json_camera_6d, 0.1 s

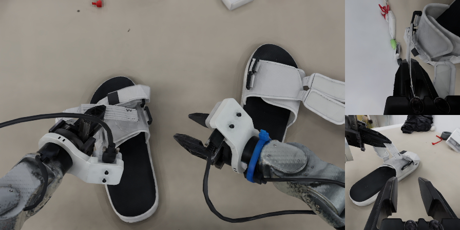R 24 23 614, -79 -29 54, 54 -75 38, 35. L -112 -2 624, 42 -57 71, -26 67 70, 2. Camera 661, 0 -45 -89
{"right": {"position": [0.024, 0.023, 0.614], "rotation": [-0.288, -0.593, -0.752, 0.539, -0.749, 0.384], "gripper": 0.035}, "left": {"position": [-0.112, -0.002, 0.624], "rotation": [0.869, 0.478, -0.130, -0.263, 0.668, 0.696], "gripper": 0.002}}

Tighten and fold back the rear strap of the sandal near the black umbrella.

{"right": {"position": [0.024, 0.023, 0.614], "rotation": [-0.288, -0.594, -0.751, 0.540, -0.749, 0.385], "gripper": 0.035}, "left": {"position": [-0.114, -0.001, 0.625], "rotation": [0.864, 0.487, -0.129, -0.275, 0.669, 0.690], "gripper": 0.000}}
